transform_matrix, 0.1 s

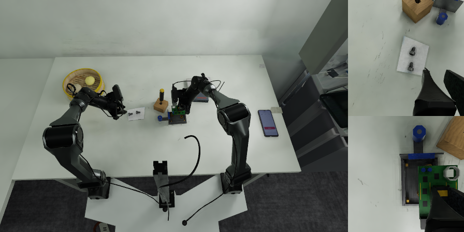R 372 -78 72, -1 36 -93, 100 6 1, 15. L 341 207 117, 20 -52 -83, -93 -36 0, 24. Camera -189 -16 972, 49 -3 -87, -3 -100 1
right matrix: -0.057 0.998 -0.008 0.372 0.931 0.056 0.361 -0.078 0.361 0.013 -0.933 0.072; gripper: 0.015
left matrix: 0.293 -0.934 0.203 0.341 -0.775 -0.356 -0.522 0.207 0.560 -0.005 -0.828 0.117; gripper: 0.024

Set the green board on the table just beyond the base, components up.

right matrix: -0.049 0.999 -0.016 0.410 0.938 0.052 0.344 -0.088 0.344 0.002 -0.939 0.071; gripper: 0.000
left matrix: 0.293 -0.934 0.203 0.341 -0.775 -0.356 -0.522 0.207 0.560 -0.004 -0.828 0.117
